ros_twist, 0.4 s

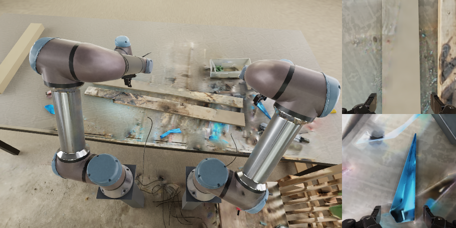R 519 -604 20, 0 0 -100, -53 85 0, 72. L 628 221 44, 0 0 -100, -99 17 0, 87. Camera -189 -41 976, 53 0 -85, 3 -100 2

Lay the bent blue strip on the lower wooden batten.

right_twist: {linear: {x: -0.001, y: 0.000, z: -0.010}, angular: {x: 0.00, y: 0.00, z: 0.00}}
right_gripper: {position: 0.072}
left_twist: {linear: {x: 0.000, y: 0.000, z: 0.000}, angular: {x: 0.00, y: 0.00, z: 0.00}}
left_gripper: {position: 0.088}
